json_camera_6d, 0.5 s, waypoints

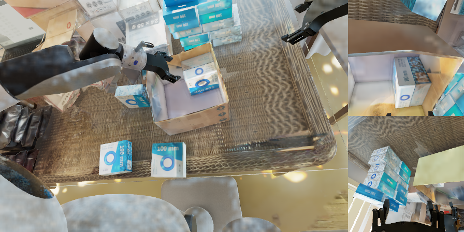R 284 -217 445, -21 -11 97, -41 91 1, 69. L -5 -157 628, 65 -3 76, -35 -90 26, 68. Camera 718, -28 -35 -89
{"right": {"position": [0.284, -0.217, 0.445], "rotation": [0.885, 0.399, 0.240, -0.414, 0.910, 0.010], "gripper": 0.069}, "left": {"position": [-0.005, -0.157, 0.628], "rotation": [-0.680, 0.434, 0.590, -0.347, -0.900, 0.263], "gripper": 0.068}}

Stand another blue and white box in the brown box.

{"right": {"position": [0.284, -0.217, 0.445], "rotation": [0.884, 0.400, 0.240, -0.415, 0.910, 0.009], "gripper": 0.069}, "left": {"position": [-0.105, -0.131, 0.657], "rotation": [-0.415, 0.848, 0.330, -0.717, -0.528, 0.455], "gripper": 0.069}}
